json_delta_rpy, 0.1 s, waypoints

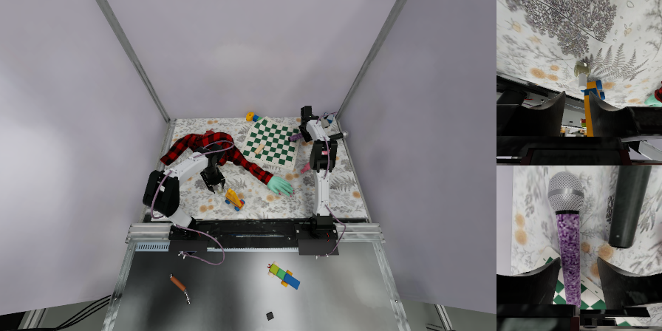R 589 -353 27, 39 -46 -80, -91 -33 -25, 70. L 205 177 77, -3 2 -100, 52 -85 -4, 45. Camera -184 5 957, 51 1 -86, 0 -100 -2

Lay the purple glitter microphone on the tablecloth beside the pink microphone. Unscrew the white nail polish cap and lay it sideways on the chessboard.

{"right": {"position": {"x": 12.0, "y": 0.0, "z": 12.0}, "rotation": {"roll": 0.0, "pitch": -5.2, "yaw": 0.9}}, "left": {"position": {"x": 8.0, "y": -6.0, "z": -18.0}, "rotation": {"roll": -0.4, "pitch": -1.1, "yaw": -2.5}, "grip": 0.50}}
